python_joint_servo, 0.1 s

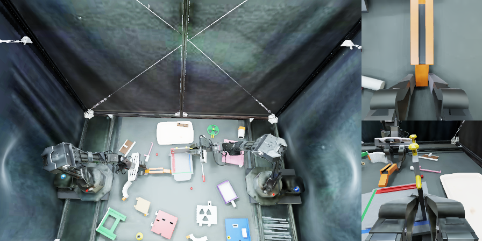R joints -39 19 45 -48 -53 22, 173 -38 85, -1 94 -33, 100 0 -3, 7. L joints 25 -5 64 110 -14 92, 66 190 18, -3 -48 -88, -100 2 2, 18. Camera -212 12 1254, 44 -1 -90, 2 -100 2
right.servo_j([-0.674, 0.326, 0.789, -0.843, -0.917, 0.384])
right.gripper.move(0.007)
left.servo_j([0.428, -0.089, 1.121, 1.922, -0.246, 1.598])
left.gripper.move(0.018)

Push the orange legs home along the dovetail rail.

right.servo_j([-0.670, 0.331, 0.795, -0.846, -0.895, 0.390])
right.gripper.move(0.000)
left.servo_j([0.422, -0.125, 1.121, 2.126, -0.254, 1.392])
left.gripper.move(0.012)
